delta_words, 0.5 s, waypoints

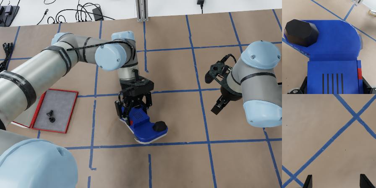R 262 701 272, 0 100 0, 68 0 73, 74. L -55 713 215, 11 70 -71, -82 -34 -46, 74. Camera 823, -5 91 42, 100 6 0

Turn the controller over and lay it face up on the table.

R away 1 tipaway 0 close 1 L up 30 near 30 tipnear 23 ccw 20 tipleft 15 close 40
